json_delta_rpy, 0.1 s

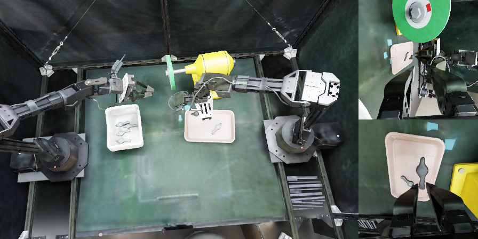R 124 -120 103, -12 -3 -99, 99 5 -12, 14. L 186 83 199, 8 -91 -41, 7 -41 91, 22. Camera -221 -6 1044, 32 -1 -95, -7 -100 -1

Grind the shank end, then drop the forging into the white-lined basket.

{"right": {"position": {"x": 3.9, "y": 3.6, "z": 4.0}, "rotation": {"roll": 0.4, "pitch": -0.1, "yaw": 0.0}, "grip": 0.00}, "left": {"position": {"x": 0.6, "y": -1.2, "z": 0.0}, "rotation": {"roll": -0.3, "pitch": 0.2, "yaw": 0.1}, "grip": 0.38}}
